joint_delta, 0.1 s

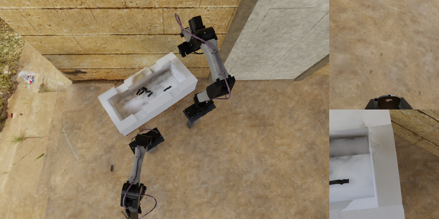R joints -13 74 89 -79 -5 -10, 270 -261 748, 45 -3 -89, -4 -100 1, 87. L joints 138 178 76 77 7 -23, -361 569 243, -58 70 -43, 56 72 41, 11. Camera -211 201 1585, 27 -17 -95, -54 -84 0

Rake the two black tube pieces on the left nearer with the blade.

R500500500500500500501 L502481485498499500489
